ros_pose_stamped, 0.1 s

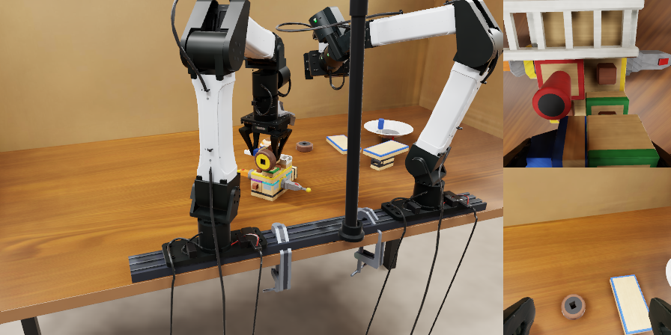R 372 -161 268, 86 -25 -45, -26 -96 5, 72. L 209 67 118, 1 -2 -100, -80 -59 1, 63. Camera -722 420 517, 87 -30 -40, -33 -95 -1
right_pose: {position: {x: 0.3717, y: -0.1605, z: 0.2678}, orientation: {x: 0.846, y: -0.098, z: 0.516, w: 0.089}}
right_gripper: {position: 0.0715}
left_pose: {position: {x: 0.2092, y: 0.0667, z: 0.1179}, orientation: {x: 0.893, y: -0.451, z: 0.006, w: 0.006}}
left_gripper: {position: 0.0633}

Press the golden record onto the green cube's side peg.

right_pose: {position: {x: 0.3716, y: -0.1605, z: 0.2678}, orientation: {x: 0.846, y: -0.098, z: 0.516, w: 0.089}}
left_pose: {position: {x: 0.2092, y: 0.0667, z: 0.1077}, orientation: {x: 0.893, y: -0.451, z: -0.013, w: 0.002}}
left_gripper: {position: 0.0230}
